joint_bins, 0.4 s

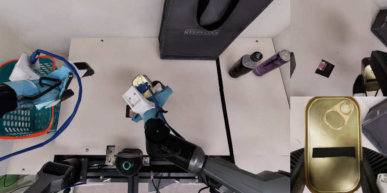R joints 63 87 -58 -54 51 46, 293 -33 309, 73 7 -68, 52 -70 49, 53. L joints -11 67 -73 -12 68 -46, 286 187 404, 48 -30 -83, 46 -72 52, 94. Camera 122 -20 838, 27 0 -96, 0 -100 0

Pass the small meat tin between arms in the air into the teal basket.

131 143 111 129 120 109 34 120 141 125 123 126 102 255
